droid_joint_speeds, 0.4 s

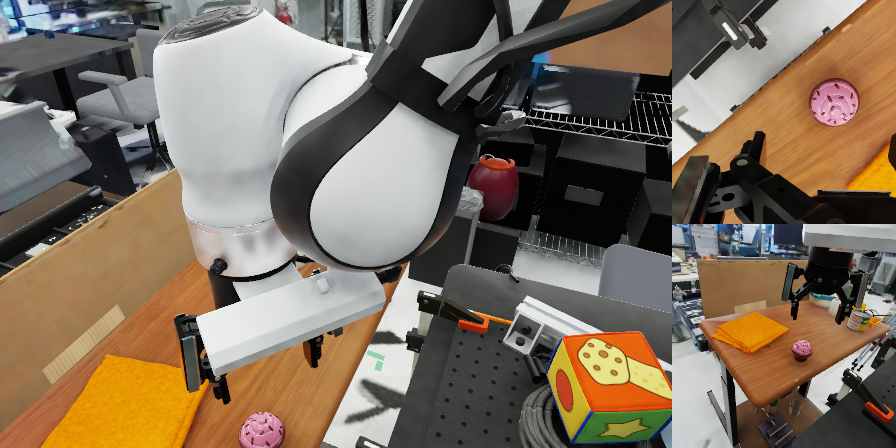R joints -1 12 20 -140 -11 148 66, 454 161 104, -2 -1 -100, 62 78 -2, 89. Camera 254 422 507, 36 -76 -55, -90 -43 0

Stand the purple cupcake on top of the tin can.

[0.04, 0.07, -0.01, 0.01, -0.06, 0.05, 0.09, 0.00]
